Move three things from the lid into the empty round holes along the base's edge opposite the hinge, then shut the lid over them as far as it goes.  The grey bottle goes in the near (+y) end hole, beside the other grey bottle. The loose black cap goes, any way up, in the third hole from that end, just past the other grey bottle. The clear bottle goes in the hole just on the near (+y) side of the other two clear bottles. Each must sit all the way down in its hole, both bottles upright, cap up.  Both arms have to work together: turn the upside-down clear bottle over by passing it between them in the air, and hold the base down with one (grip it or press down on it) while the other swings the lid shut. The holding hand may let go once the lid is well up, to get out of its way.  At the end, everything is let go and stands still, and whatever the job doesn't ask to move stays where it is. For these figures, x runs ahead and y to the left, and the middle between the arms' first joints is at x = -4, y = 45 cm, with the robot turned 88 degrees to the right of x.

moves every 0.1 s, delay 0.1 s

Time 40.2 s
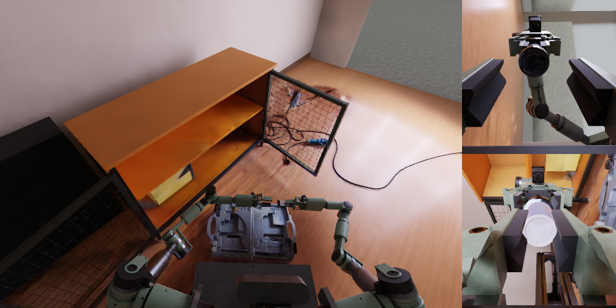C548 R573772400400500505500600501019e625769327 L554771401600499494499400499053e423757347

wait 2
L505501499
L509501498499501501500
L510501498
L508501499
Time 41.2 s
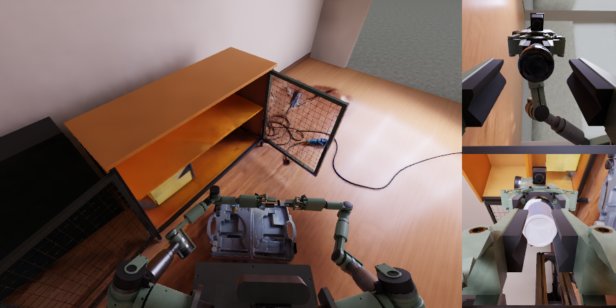C548 R573772400400500505500600501019e625769327 L559771400600499493499400500053e427756347

L505500500
L504499499
L504500500
L504500500
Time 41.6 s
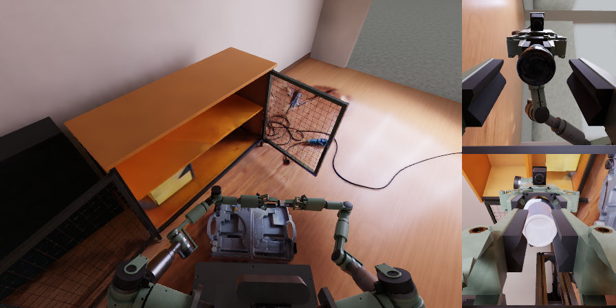C548 R573772400400500505500600501019e625769327 L562771400600499493499400500053e429756347

L504500499
L503500499
L503500500e499496504
L503500500e499495504
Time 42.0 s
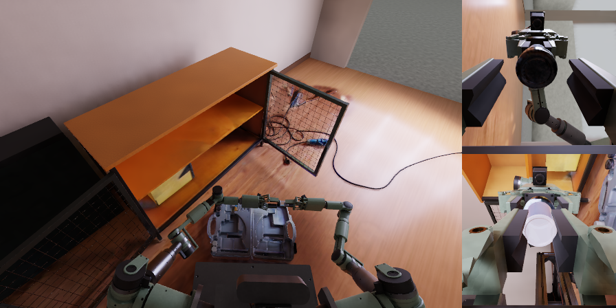C548 R573772400400500505500600501019e625769327 L563771400600499493499400500053e431755348

L502499500
L502499501
L502500500
L503500499
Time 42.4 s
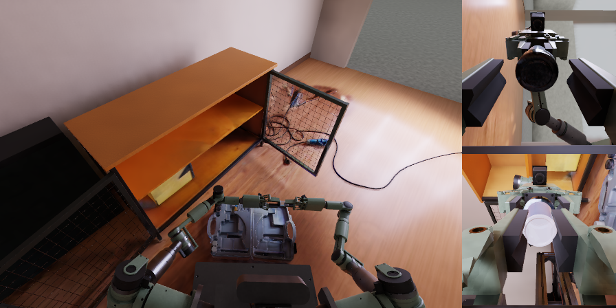C548 R573772400400500505500600501019e625769327 L564771400600500493500400500053e431754349

L503500500
L502500500
L502500500
L502500500
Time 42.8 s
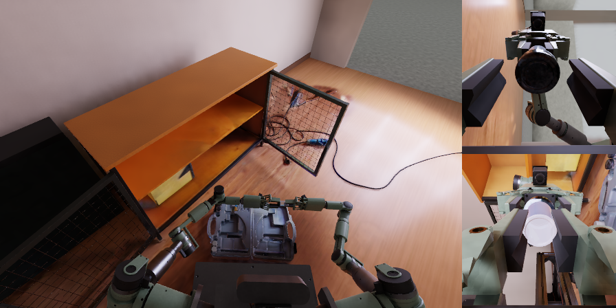C548 R573772400400500505500600501019e625769327 L565772400600500493500400500053e432754349

L502499500
L501499500500500500467
L501500500500500500467
L500500500500500500477
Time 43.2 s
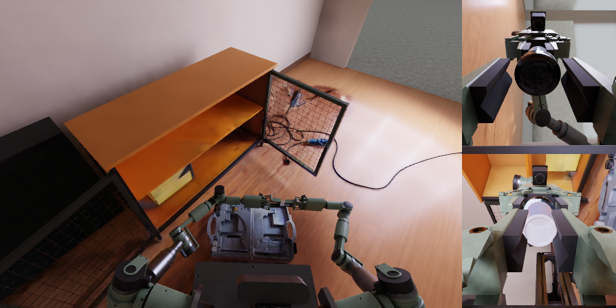C548 R573772400400500505500600500019e625769327 L566772400600500493500400500036e432754349

L500500499500500500492
L500500500500500500492
L500500501500500500492
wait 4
R500500500500500500530
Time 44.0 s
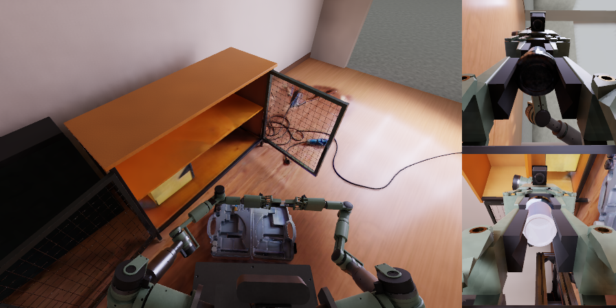C548 R573772400400500505500600500019e625769327 L566772400600500493500400500029e432754349

R500500500500500500530
R500500500500500500524
R500500500500500500506
hold
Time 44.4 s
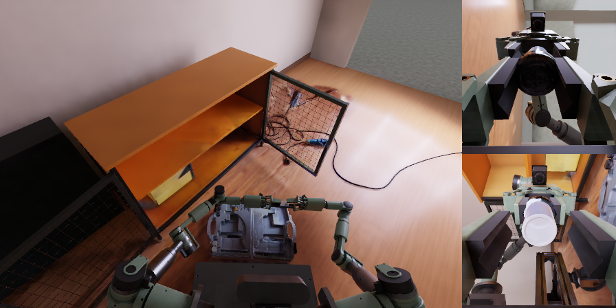C548 R573772400400500505500600500047e625769327 L566772400600500493500400500029e432754349

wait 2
R506499500
R512498500
R514498500
R513498500
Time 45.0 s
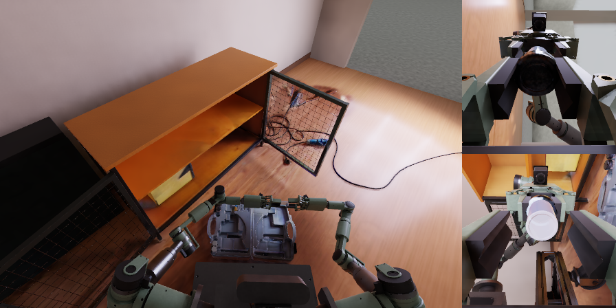C548 R575771400400500505500600501047e626769327 L566772400600500493500400500029e432754349

R512498500
R512498500
R510499500
R515485499500500500460
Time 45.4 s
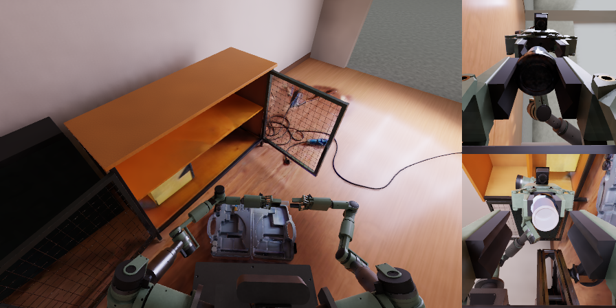C548 R581770400400500505500600501047e630768328 L566772400600500493500400500029e432754349

R521470499500500500460
R514481500501500500464
R503495500501500500483
hold
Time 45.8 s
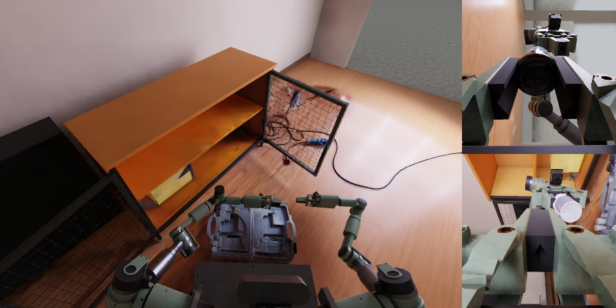C548 R588762400400500506500600501000e633766330 L566772400600500493500400500029e432754349

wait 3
L500501498501501501490e499499501
L500504493501504504490e498495505
L498509487502507509490e495488511
L494516483503510515490e492483515
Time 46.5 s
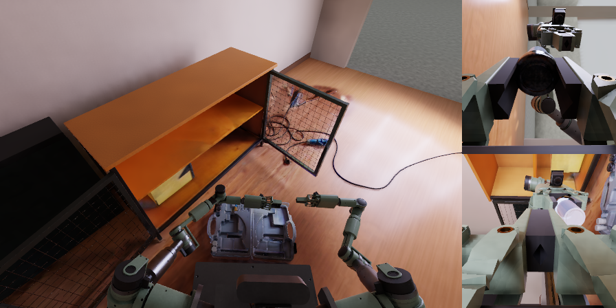C548 R588762400400500506500600501000e633766330 L566774398599505489504400499028e432752351

L486525482504511520490e491478519
L477533484505511524490e489473521
L466541489504510528490e489469522
L452547497504508531490e489466522
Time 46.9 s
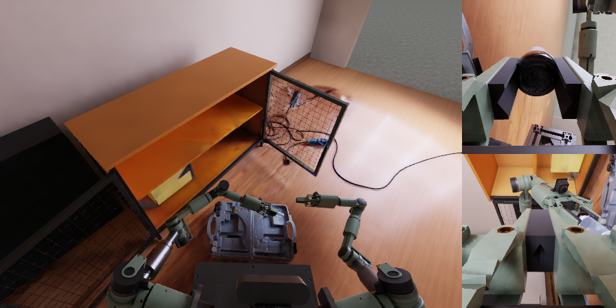C548 R588762400400500506500600501000e633766330 L560784391592531477530405493029e428744357

L438550506506505534490e488464520
L425549516507502536490e486463519
L415544525507498536490e487463517
L409537531507495534490e487465514
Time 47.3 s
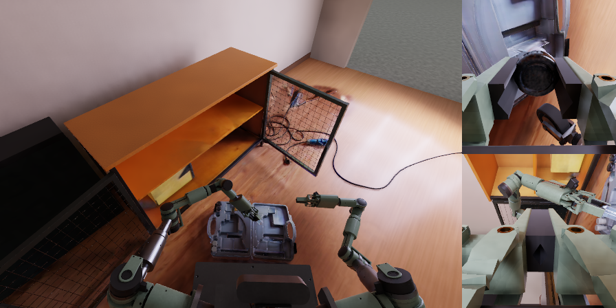C548 R588762400400500506500600501000e633766330 L535805392563573474572433482029e423729366

L407526535509494532490e487468511
L411516535509492529490e488471509
L419508533509492524490e489474507
L432503527507493519490e490480505
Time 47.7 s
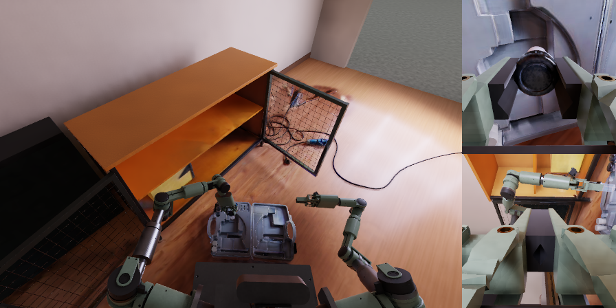C548 R588762400400500506500600501000e633766330 L496818407522597489596477486029e418715371

L448500520506495514490e494485503
L470498511504497508490e496491502
L489499505501499503490e500497501
hold
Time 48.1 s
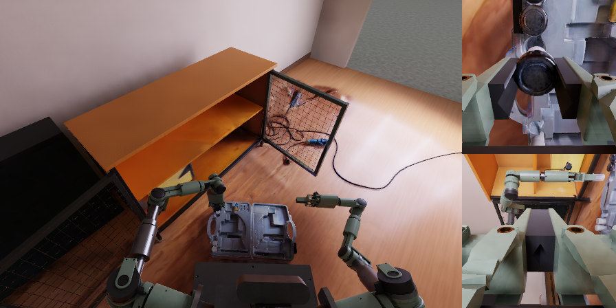C548 R588762400400500506500600501000e633766330 L473819416501600500600499493029e415708373

hold
hold
hold
L500503501
L499507503
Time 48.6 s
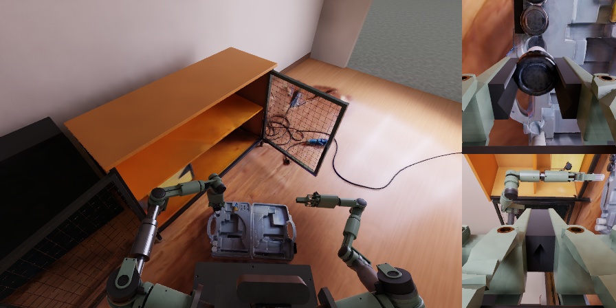C548 R588762400400500506500600501000e633766330 L473819417501600500600499493029e415708373

L499508503
L500510500
L500510499
L500510499
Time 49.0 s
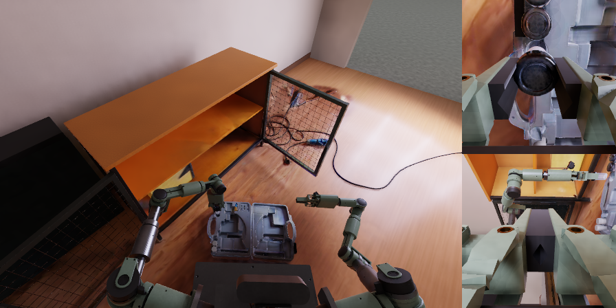C548 R588762400400500506500600501000e633766330 L473822417500600500600500493028e417710373

L500509500
L501509500
L500510500
L500510500
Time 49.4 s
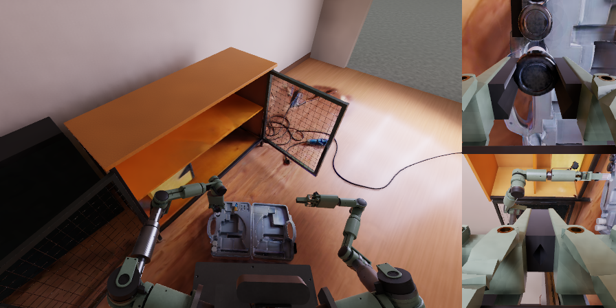C548 R588762400400500506500600501000e633766330 L473826417500600499600499493028e418713372

L500510499
L500508499
L500508500
L500508500
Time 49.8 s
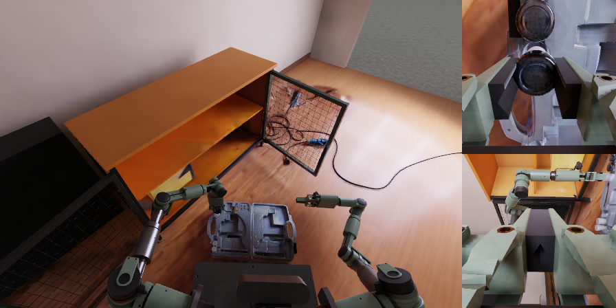C548 R588762400400500506500600501000e633766330 L473830417500600499600499494028e419715371

L500508500
L500508500
L501507499
L500506500
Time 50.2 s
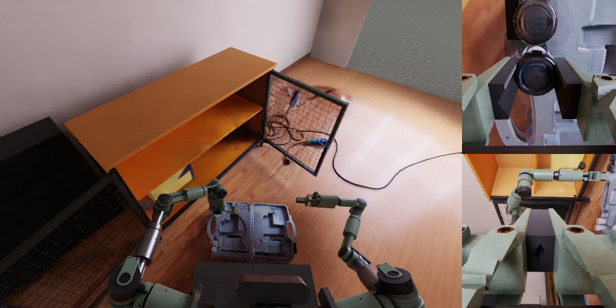C548 R588762400400500506500600501000e633766330 L473833417500600499600500493028e420717371

L500505500
L500505500
L500505500
L500504500
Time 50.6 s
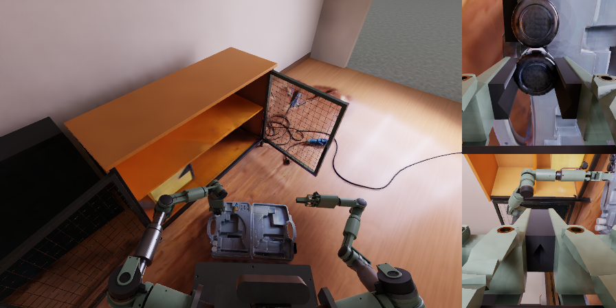C548 R588762400400500506500600501000e633766330 L473836418500600500600500493028e421719370

L500503499
L500503500
L500503500
L501503500
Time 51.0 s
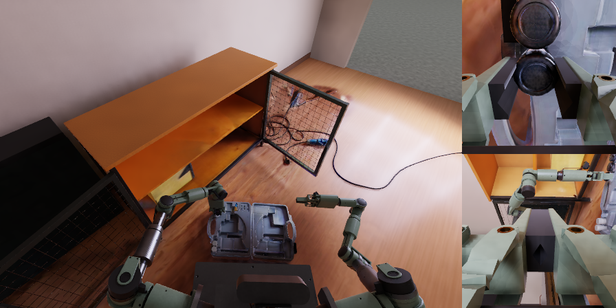C548 R588762400400500506500600501000e633766330 L473837417500600500600500493028e422719370

L500503500
L500502500
L500502499
L500503499
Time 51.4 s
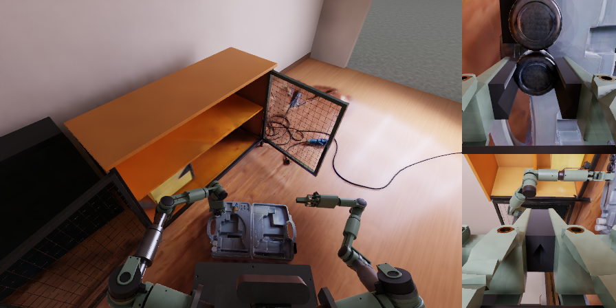C548 R588762400400500506500600501000e633766330 L473838417500600500600500493028e423720370

L500503500
L500503500
L500500500
L500500500
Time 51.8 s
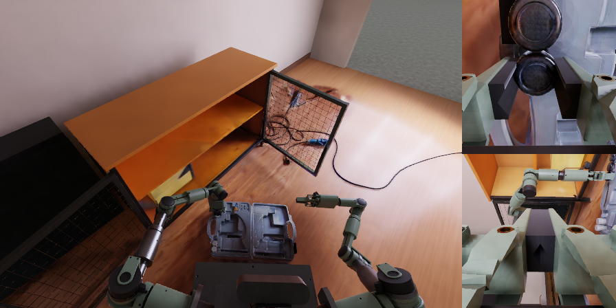C548 R588762400400500506500600501000e633766330 L473838418500600499600500493028e423720369

hold
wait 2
L500501500500500500518
L500501500500500500518
L500501499500500500514
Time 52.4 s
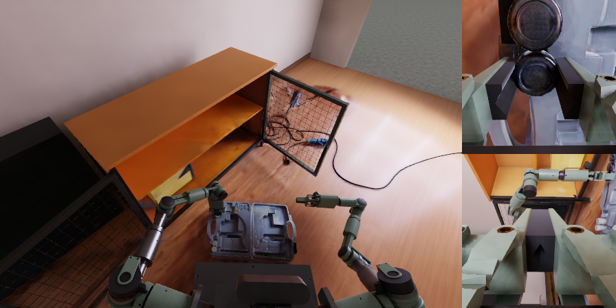C548 R588762400400500506500600501000e633766330 L473838417500600499600500493031e423720369

hold
hold
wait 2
L500487500
L500474500
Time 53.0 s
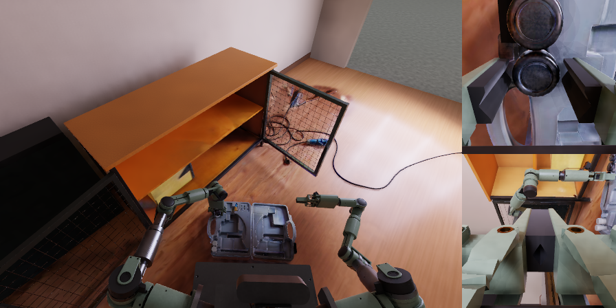C548 R588762400400500506500600501000e633766330 L473838417500600499600500493045e422719370

L500460501500500500495
L500452501500500500495
L500471502
L499492502
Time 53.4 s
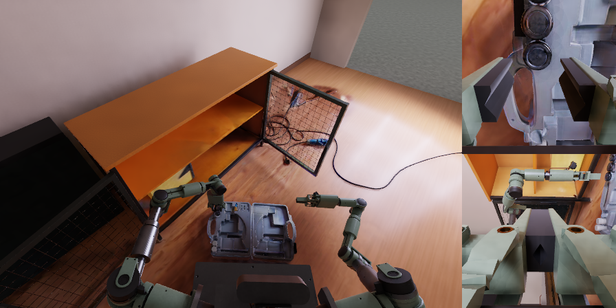C548 R588762400400500506500600501000e633766330 L473822418500600500600500493040e417711372

hold
hold
R500507501500502499500e501502497
R502527504500506495500e502509487
R505552505500510490500e504516474
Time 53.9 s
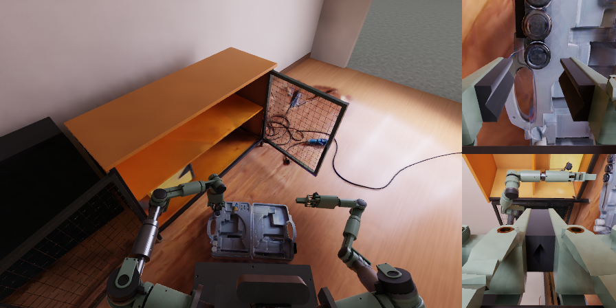C548 R588765400400502508502600501000e633768327 L473821418500600500600500493039e416709373

R509573504499513485500e505522462
R516588498500515481500e505524451
R523596491502515477500e505524443
R531596483502514475500e505521439
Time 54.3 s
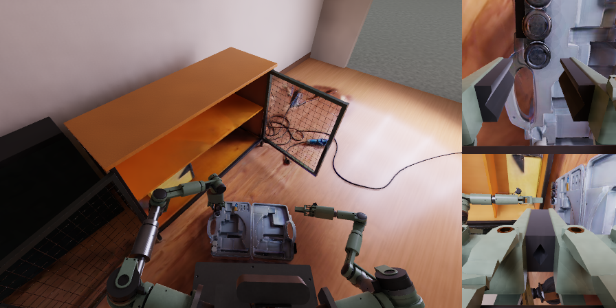C548 R592792402406521526522598499000e634776314 L473821418500600500600500493039e416709373

R534588476503511476500e504516440
R535576474504509478500e504511443
R532560473503506480500e503507450
R525543476502504484500e502504461
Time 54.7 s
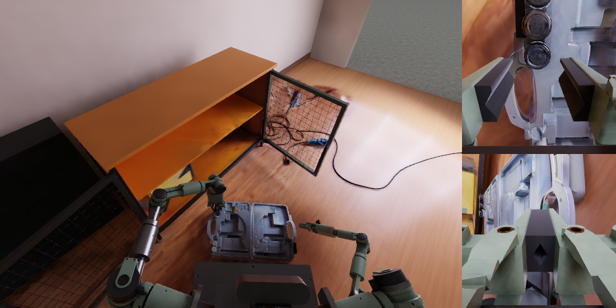C548 R607833392427553543558581497000e635783287 L473821418500600500600500493039e416709373

R515524485502502491500e501502476
R506509494501500497500e501500492
R501502499
hold
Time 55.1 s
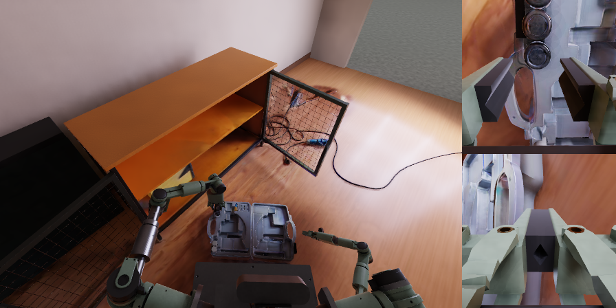C548 R613842386435561546567574497000e636784277 L473821418500600500600500493039e417710373

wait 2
L509503496e506502500
L534511485501500499500e519509498
L565519469501501497500e536517495
L589525451501501496500e550523490
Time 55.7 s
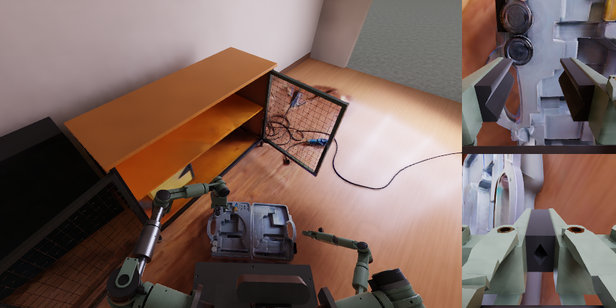C548 R613842386435561546567574497000e636784277 L478823415500600501600500495039e420711372

L605526433501501494500e558526484
L611522419500502492500e560526479
L605516412498502491500e558524474
L593508413497502491500e550520473
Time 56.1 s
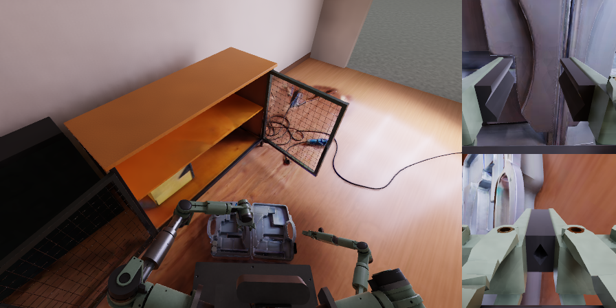C548 R613842386435561546567574497000e636784277 L520833388509600501599491495039e443721366

L571503427498501492500e539515477
L542500454498501495500e523508485
L515500482e509503494
L502500498
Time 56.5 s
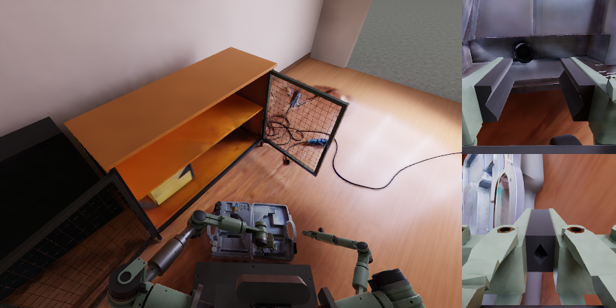C548 R613842386435561546567574497000e636784277 L550835356521598497598479494039e460728356

hold
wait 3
L495503501
L490505502
L492504501
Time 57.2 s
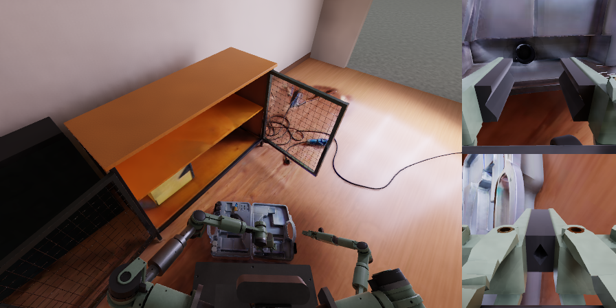C548 R613842386435561546567574497000e636784277 L549836357521598497598479494039e459728356

L498507500
L502512500
L504514498
L504514499
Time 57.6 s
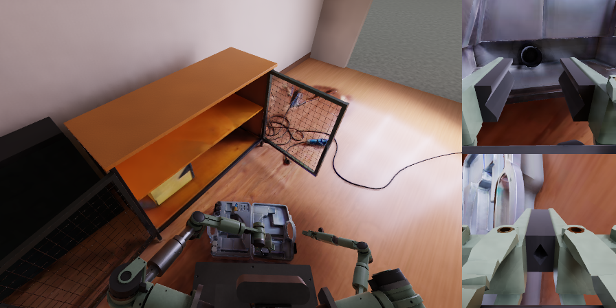C548 R613842386435561546567574497000e636784277 L548839357521598497598479494039e458730356

L504513499
L503513499
L503513499
L501514499
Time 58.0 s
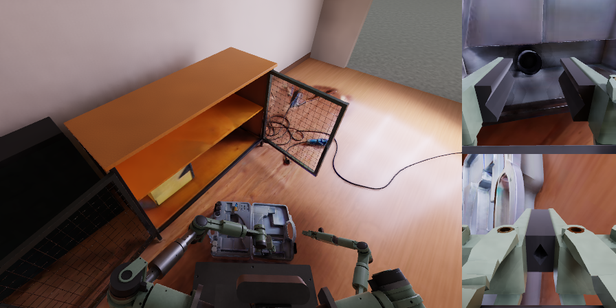C548 R613842386435561546567574497000e636784277 L550846357521598497598479494039e461734352

L500514499
L500514499e506503495
L500514499e506503495
L499513500
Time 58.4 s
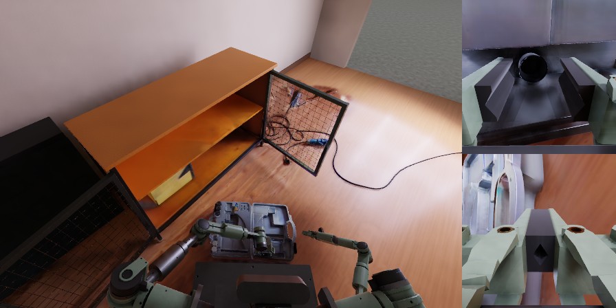C548 R613842386435561546567574497000e636784277 L550852356520598497598479494039e463736349

L499508500
L500507499
L500510500
L500506499501500500472
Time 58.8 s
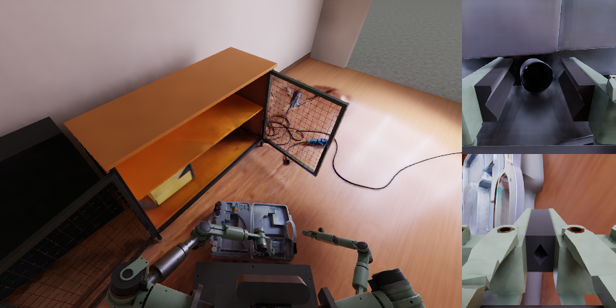C548 R613842386435561546567574497000e636784277 L550855357520598497598479494039e464738347

L500501499501500500472
L500500501500500500481
L500500500500500500486
L500500500500500500486
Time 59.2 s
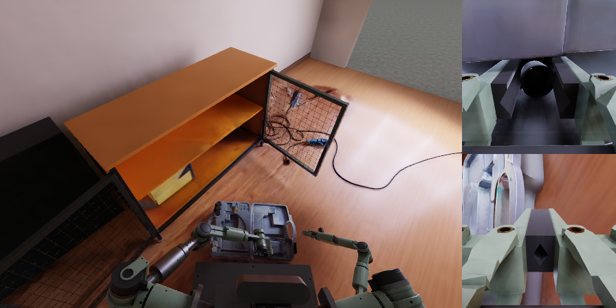C548 R613842386435561546567574497000e636784277 L550857357520598498598480494026e465739346

L500500500500500500486
L500493500
L500485500
L502474502
L502465504
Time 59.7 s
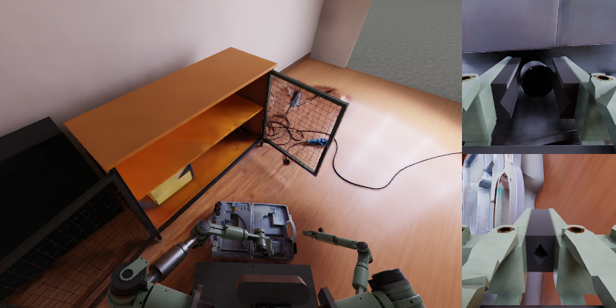C548 R613842386435561546567574497000e636784277 L550853356521598497598479494026e463736349

L501463503
L501463503
L495466504
L488469505
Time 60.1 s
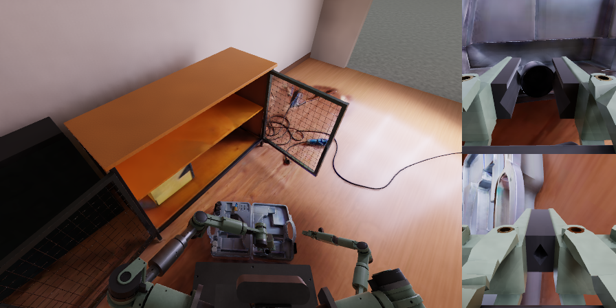C548 R613842386435561546567574497000e636784277 L550837357521598497598479494026e460727356

L486471506
L486471505
L492483503e492485509
L498496503e500492503
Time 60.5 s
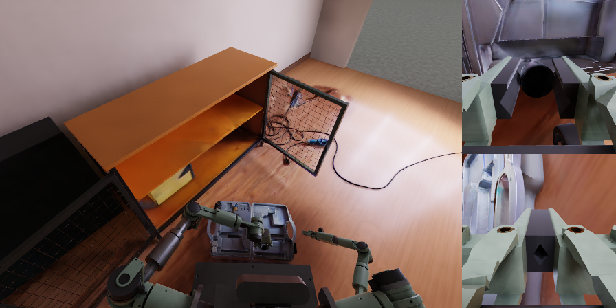C548 R613842386435561546567574497000e636784277 L545825358521598497598479494026e454720362

hold
hold
hold
L497500499e498503500
L490500498499502501490e489511500
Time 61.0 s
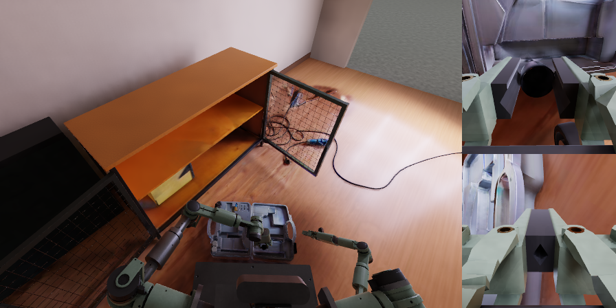C548 R613842386435561546567574497000e636784277 L544825359521598498598479494026e452720363

L480500500499504501490e478523499
L470500501499505501490e467533497
L458501507499504502490e459540492
L446501515500502503490e453544487
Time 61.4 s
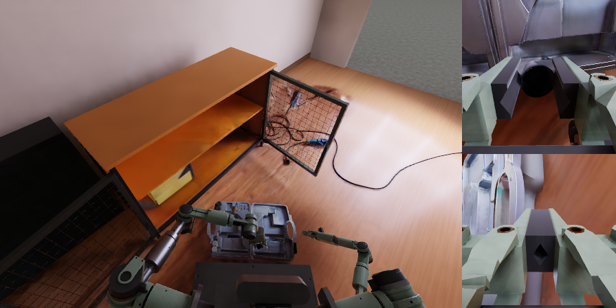C548 R613842386435561546567574497000e636784277 L534824360519598496597481488026e442729362

L433504522501501504490e449546481
L422506526501498506490e448543476
L413508525501495508490e449539472
L410508521501495508490e452534470
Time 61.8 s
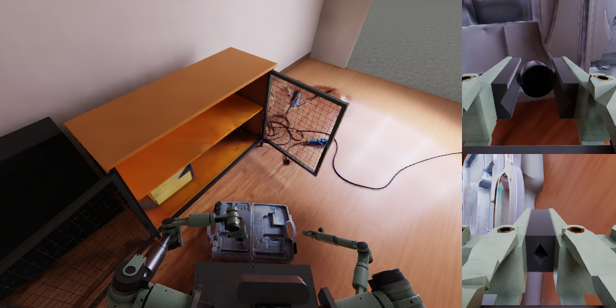C548 R613842386435561546567574497000e636784277 L504825371511599498598488487026e421747355

L417507515501495508490e459526472
L432506509501495507490e469518478
L459503503500496504490e482510486
L485501500e494504495
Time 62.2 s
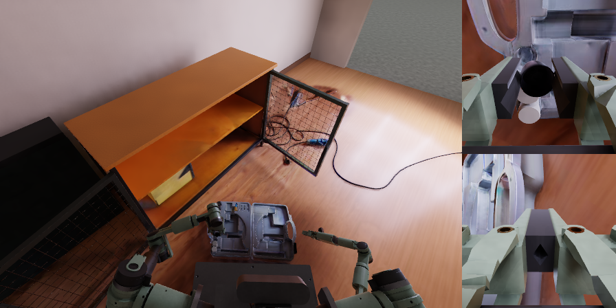C548 R613842386435561546567574497000e636784277 L474827378501600500600499493026e405757345

L498501500
hold
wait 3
L501503499500501501490
L503507498500502501490
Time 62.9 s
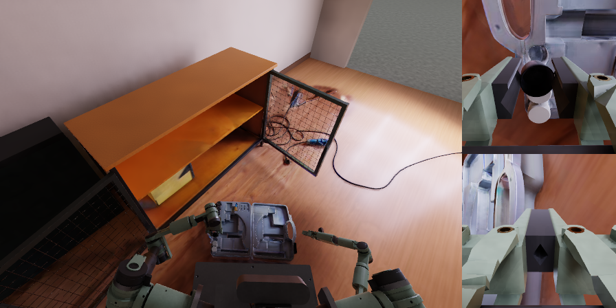C548 R613842386435561546567574497000e636784277 L471828378500600500600500494025e403758344

L503505498
L500505499
L500508500
L500509500
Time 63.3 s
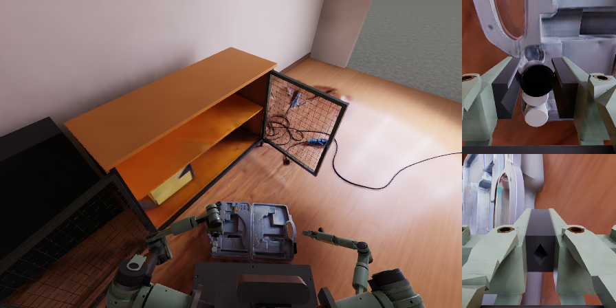C548 R613842386435561546567574497000e636784277 L472829377500600500600500493025e404759344

L500509500
L500509500
L500508500
L500508500
